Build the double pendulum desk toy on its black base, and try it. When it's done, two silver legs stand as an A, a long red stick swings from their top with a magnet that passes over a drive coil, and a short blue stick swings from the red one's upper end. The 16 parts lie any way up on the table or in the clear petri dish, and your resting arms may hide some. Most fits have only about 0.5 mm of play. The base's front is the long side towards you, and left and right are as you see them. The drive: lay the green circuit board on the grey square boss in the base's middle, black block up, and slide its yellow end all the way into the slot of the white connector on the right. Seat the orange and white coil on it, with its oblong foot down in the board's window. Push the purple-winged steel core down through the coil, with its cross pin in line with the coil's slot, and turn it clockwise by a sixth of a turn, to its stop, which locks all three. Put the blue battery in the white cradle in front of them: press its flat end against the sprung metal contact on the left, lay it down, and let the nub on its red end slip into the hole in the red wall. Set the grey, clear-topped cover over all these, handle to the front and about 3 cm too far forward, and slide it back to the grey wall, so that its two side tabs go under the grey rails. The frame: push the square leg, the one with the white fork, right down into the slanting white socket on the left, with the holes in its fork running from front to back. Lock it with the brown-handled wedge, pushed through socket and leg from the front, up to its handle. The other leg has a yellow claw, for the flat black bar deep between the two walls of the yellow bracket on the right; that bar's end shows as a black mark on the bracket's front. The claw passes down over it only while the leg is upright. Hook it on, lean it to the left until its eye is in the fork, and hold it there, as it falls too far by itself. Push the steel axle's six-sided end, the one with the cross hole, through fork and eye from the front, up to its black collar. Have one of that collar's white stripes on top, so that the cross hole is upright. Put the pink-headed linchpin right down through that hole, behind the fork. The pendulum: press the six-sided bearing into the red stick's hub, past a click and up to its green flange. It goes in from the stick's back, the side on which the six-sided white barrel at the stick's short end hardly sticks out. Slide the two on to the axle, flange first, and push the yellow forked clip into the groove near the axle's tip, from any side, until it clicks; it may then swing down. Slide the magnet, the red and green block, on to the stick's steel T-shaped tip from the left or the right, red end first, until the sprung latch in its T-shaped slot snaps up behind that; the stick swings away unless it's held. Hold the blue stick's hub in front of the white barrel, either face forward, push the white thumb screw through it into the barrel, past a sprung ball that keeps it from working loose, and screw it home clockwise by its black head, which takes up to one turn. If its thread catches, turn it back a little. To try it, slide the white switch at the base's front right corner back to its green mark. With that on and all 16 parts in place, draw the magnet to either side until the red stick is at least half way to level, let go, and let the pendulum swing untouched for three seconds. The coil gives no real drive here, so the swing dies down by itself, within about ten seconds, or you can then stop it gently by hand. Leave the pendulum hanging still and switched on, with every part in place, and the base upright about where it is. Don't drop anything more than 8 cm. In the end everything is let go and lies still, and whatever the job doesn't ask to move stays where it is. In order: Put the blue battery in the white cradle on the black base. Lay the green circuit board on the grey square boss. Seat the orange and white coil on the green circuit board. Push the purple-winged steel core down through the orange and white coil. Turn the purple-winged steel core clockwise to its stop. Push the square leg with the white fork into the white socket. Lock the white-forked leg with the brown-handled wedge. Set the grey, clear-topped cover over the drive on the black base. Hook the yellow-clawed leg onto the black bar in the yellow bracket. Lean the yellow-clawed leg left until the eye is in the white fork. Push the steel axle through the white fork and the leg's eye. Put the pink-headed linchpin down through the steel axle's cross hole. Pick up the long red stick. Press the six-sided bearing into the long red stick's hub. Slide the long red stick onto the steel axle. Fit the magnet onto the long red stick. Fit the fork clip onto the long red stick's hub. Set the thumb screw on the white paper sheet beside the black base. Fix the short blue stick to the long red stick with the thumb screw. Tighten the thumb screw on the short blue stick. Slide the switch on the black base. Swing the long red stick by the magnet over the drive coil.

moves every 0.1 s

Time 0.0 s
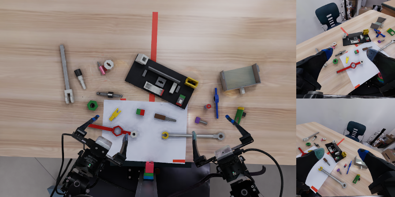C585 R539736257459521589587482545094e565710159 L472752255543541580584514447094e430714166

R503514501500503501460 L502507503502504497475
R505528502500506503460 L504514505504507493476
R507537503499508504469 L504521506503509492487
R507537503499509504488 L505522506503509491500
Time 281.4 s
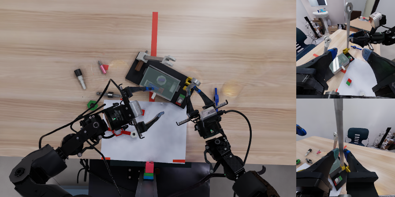C585 R528756285459499591591502541012e574725200 L506747273589522539540503408069e421719219

R516507521500490499490 L473529491501494496500
R513511516500493499490 L473529491501494496500
R509515511500496499490 L474529491501494495500
R504517508500496499490 L473529491501494496500e503508485
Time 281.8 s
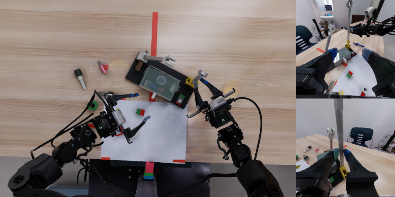C585 R533761292448499586586501552012e573726207 L493759269587513548548503412069e420720212

R502509505 L474529491501494496500e505510486
R503502503 L478524493501494495500
L482521494501495496500
L485517495501496497500
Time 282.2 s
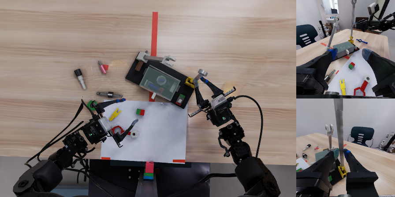C585 R534763292448500585585500552012e571726209 L484767267584506554554503416069e421723209

L493511496
L495509496500499498500
L496508496500499497500
L495511495499498498500
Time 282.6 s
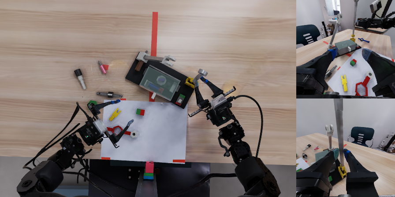C585 R534763293448499585585500552012e571726209 L480770266582504557557503418069e423725208

L496508495
L498507495500500498500
L498506496
L498507496500499498500
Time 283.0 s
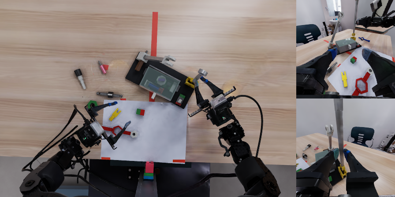C585 R534762293448499585585500552012e571726209 L478773265582503558558502418069e424726208

L498506497
L500504497
L502502497
L503500498
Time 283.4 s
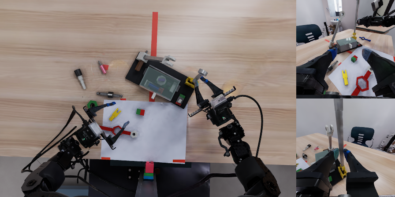C585 R534762293448499585585500552012e571726209 L477774265581502559559502419069e425727208

L503501498
L503501498
L504500498
L503500498
hold
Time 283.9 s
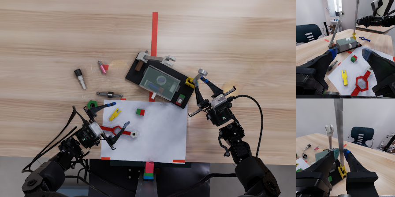C585 R534762293448499585585500552012e571726209 L477774265581502559559502419069e425727208

hold
hold
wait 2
R499503500500499501490
R499506500500498501490
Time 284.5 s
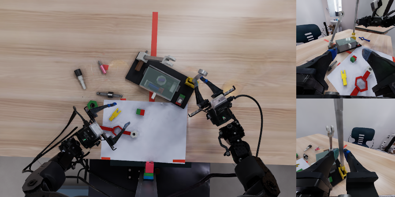C585 R534762293446498584584501554012e571726210 L478774264581501559559502419069e426727208

R500508500499498500490
R500505500
hold
hold
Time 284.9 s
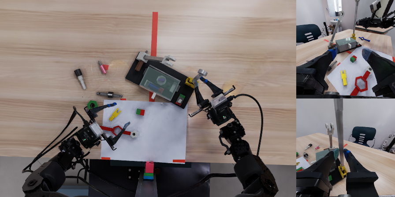C585 R534764293445499584584501555012e570727211 L478774264581501559559502419069e426727208

hold
R500503500
R500506500
R500507500500499500490
R500507500
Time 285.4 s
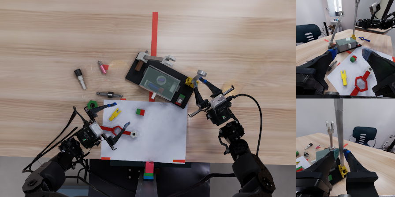C585 R534766293444498583583501556012e568728212 L478774264581501559559502419069e426727208

R501508500
R501508500
R501508500
R500508500
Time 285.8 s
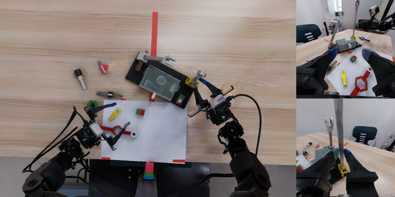C585 R534769293444498583583501556012e566729214 L478774264581501559559502419069e426727208

R500507500
R501507500
R500508500
R500509500
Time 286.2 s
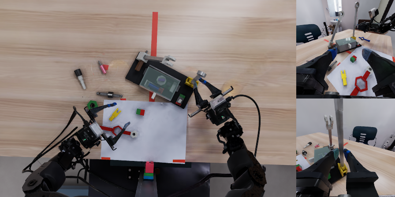C585 R534771293444497583583501556013e563730216 L478774264581501559559502419069e426727208

R499510500
R500509500
R500508500
R501505499
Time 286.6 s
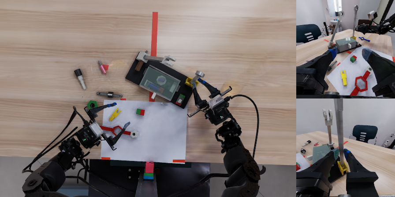C585 R534774293445498583583501556012e560731218 L478774264581501559559502419069e426727208

R501502499
hold
R500502499
R501503499
R500503499
hold
R496502502496500493490
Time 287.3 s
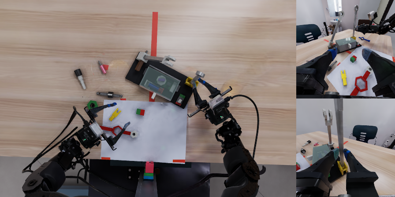C585 R534774293445498583583501555012e560731218 L478774264581501559558502419069e426727208

R491503504492500487490
R493501503495500492490
R493500502496500494490
R495502503495500492490
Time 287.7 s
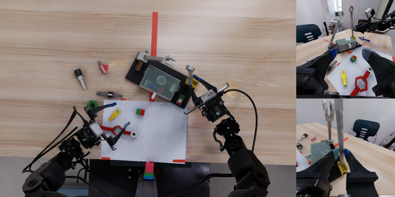C585 R530774295445514582582492557012e566728215 L478774264581501559558502419069e426727208

R494502503494500491490
R494502503495501492490
R495503503495501492490
R495503503495500492490
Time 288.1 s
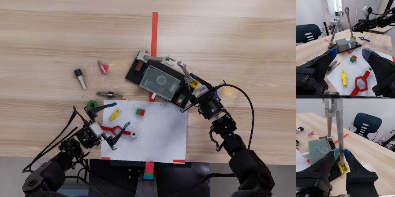C585 R528775296448526581581486557012e568727214 L478774264581501559558502419069e426727208

R497503502496500493490
R498502499498500497490
R500502499
R501502499
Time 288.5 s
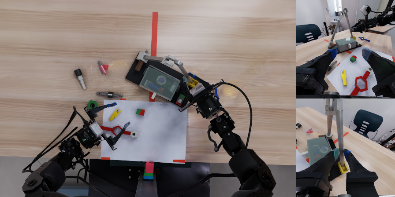C585 R527776297449530581581484557012e569727214 L478774264581501559558502419069e426727208

R501502499
R501502499
hold
R500501499
R499500500499499499490
R499501501499500497490
R498502501498500496490
R497502501497500495490
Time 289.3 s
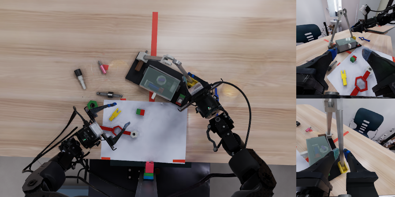C585 R527776297450533580580483557012e569726215 L478774264581501559558502419069e426727208

R496503501497499495490
R495503501497499494490
R495504502496500493490
R495504501497499495490
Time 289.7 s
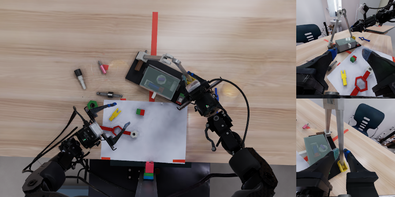C585 R526776298453539579580480557013e570726215 L478774264581501559558502419069e426727208

R496503499499498498490
R496503498
R496503498
R496504498
R496504498
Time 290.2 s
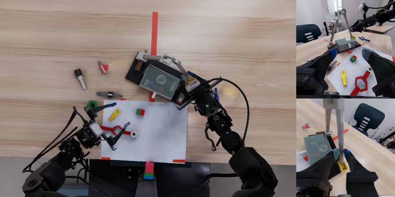C585 R526776298453539579579479557012e570726216 L478774264581501559558502419069e426727208

R496503498
R496503498
R496504498498499497490
R495505499498499496490
R495504499498499497490
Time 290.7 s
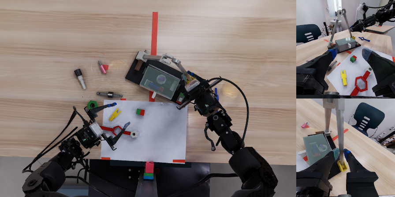C585 R526776298454540579579478557012e570725216 L478774264581501559558502419069e426727208

R495504498498498498490
R495504497
R495504497
R496504497
R495504497
R495504497
R495504497
R499501497501499501490
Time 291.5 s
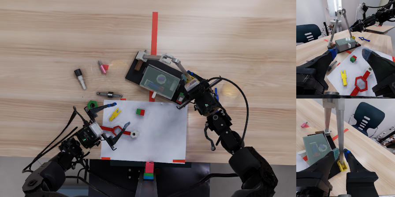C585 R526776298454540579579478557012e570725216 L478774264581501559558502419069e426727208

R503498497503500504490
R503497500503501504490
hold
R500498501
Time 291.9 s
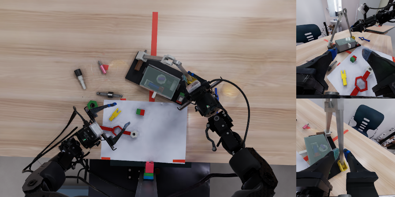C585 R526776298452537580579479557012e570726215 L478774264581501559558502419069e426727208

hold
hold
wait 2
R499500501500500498490
R498501502499500496490
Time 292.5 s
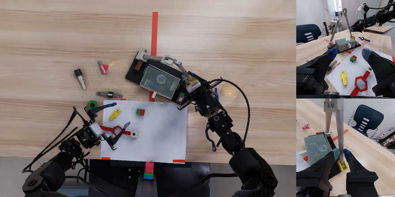C585 R527776298453537580580479557012e570726215 L478774264581501559558502419069e426727208

R497502502498500495490
R496502502497499494490
R496503501497499494490
R496503501497500494490
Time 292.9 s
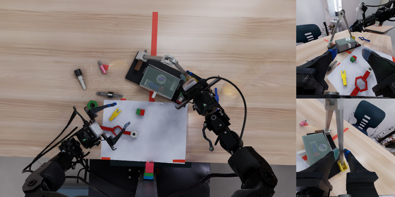C585 R525777298456544579578476557012e570725216 L478774264581501558558502419069e426727208

R496503501497500495490
R496503501497499495490
R497502501498499496490
R499502500
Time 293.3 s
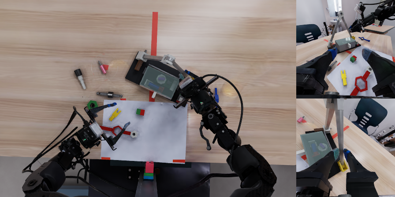C585 R524777299458548577577474558012e569725217 L478774264581501558558502419069e426727208

hold
hold
L500502502499501505478
L499504503499502510478
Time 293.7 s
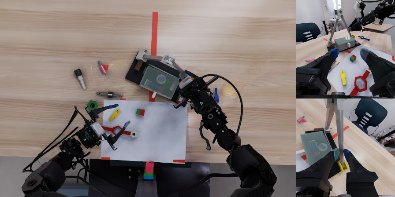C585 R524777299458548577577473558012e569725217 L478775264582505557557502418055e425726208

L496503506499504515488
L494504507499504519500
L495502509500504519500
L497502508499505518500
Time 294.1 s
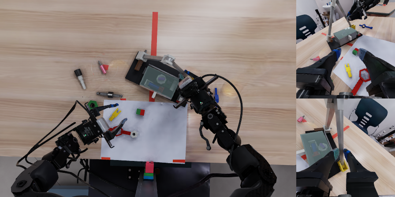C585 R524777299458548577577473558012e569725217 L477778266580529552551513415048e420721209

L496503509499505519500
L496503509499505519500
L496503508499505518500
L496502508499505518500
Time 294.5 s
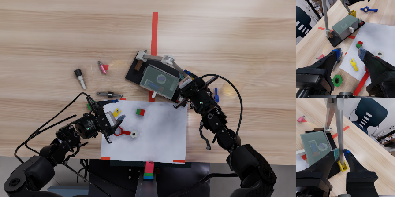C585 R524777299458548577577473558012e569725217 L475781269573551546540522411048e417717212

L496503508499505519500
L496502508499505519500
L496502508499505518500
L495503508499505518500
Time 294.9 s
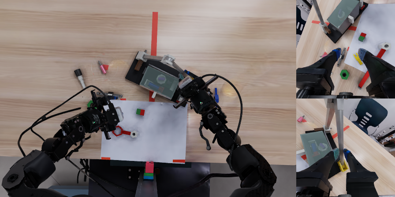C585 R524777299458548577577473558012e569725218 L473784271558571539527528408048e417716215

L496503508499504519500
L499503508499505518500
L501502508499506517500
L498503509499505518500
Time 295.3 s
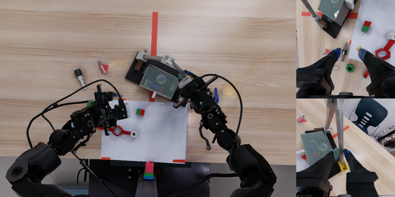C585 R524777299458548577577473558012e569725218 L471786273541585534515530406048e419716219

L499503509499505518500
L499503508499505517500
L500501506500503510500
L498501507500502510500
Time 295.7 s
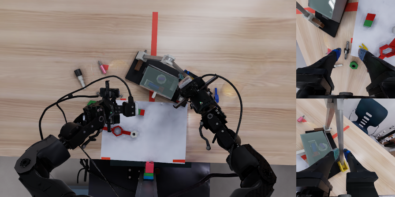C585 R524777299458548577577473558012e569725218 L471787275522593530502530405048e424719225

L495503507498503515500
L499502506499503511500
L499501506500502510500
L495503505499502513500
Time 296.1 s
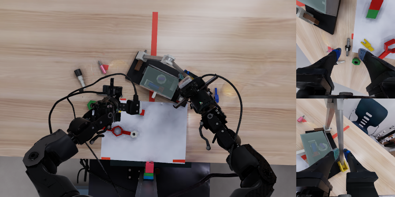C585 R524777299458548577577473558012e569725218 L469789276506596527493527404048e428720229

L499500505500502507500
L500499504
L498499503
L497499502
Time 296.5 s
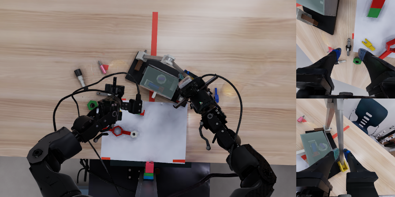C585 R524777299458548577577473558012e569725218 L470789277503596526491527404048e430721230

L498499502
L498499502
L499499502
hold
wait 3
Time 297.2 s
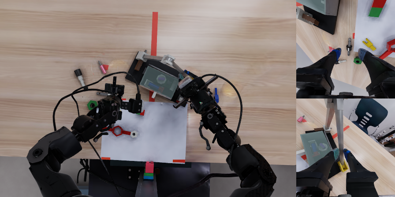C585 R524777299458548577577473558012e569725218 L469789277503596527491527404048e430721230

L499509502499500499471
L498517503499500498471
L498516502499500498484
L500513500
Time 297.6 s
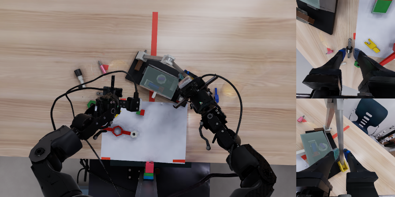C585 R524777299458548577577473558012e569725218 L468794279505596526491526404020e431721231

L501512501500499498500
L502511501
L502510500
L502509499
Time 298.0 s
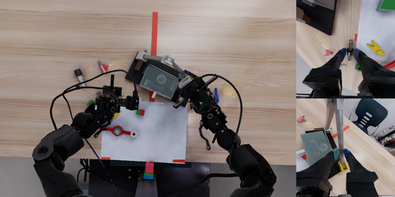C585 R524777299458548577577473558012e569725218 L468797280506596526492527404020e433722231

L503509499
L502509499
L502509499
L502506499
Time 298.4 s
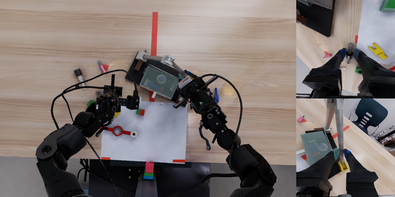C585 R524777299458548577577473558012e569725218 L468800281506596526492527404020e435723232

L502504498500500500479
L502503498500500499479
L502502498499500499490
L502502498499500499490
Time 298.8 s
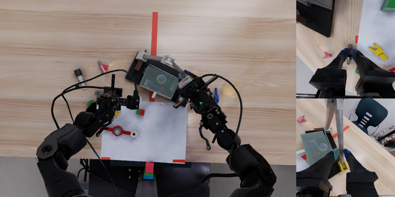C585 R524777299458548577577473558012e569725218 L468800281506596526492527404010e435723232

L502502498500500500490
L502502498
L502502498
L502502498
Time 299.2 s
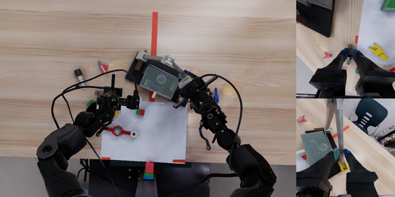C585 R524777299458548577577473558012e569725218 L468800281505596526492527404010e434723232

L502502498
L502502498
L502502497
L502502498
L502502498
L503488497501502498490
L504473497502504497490
L506465499507509495490
L507465501510512494490
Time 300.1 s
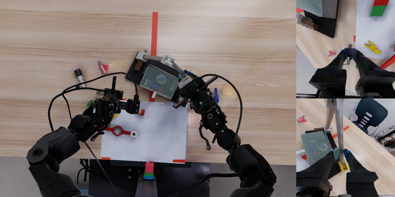C585 R524777299458548577577473559012e569725218 L470792279513595530485532406010e429720230

L510467500511514492490
L511468500512514492490
L510471499511515493490
L510472499510516493490
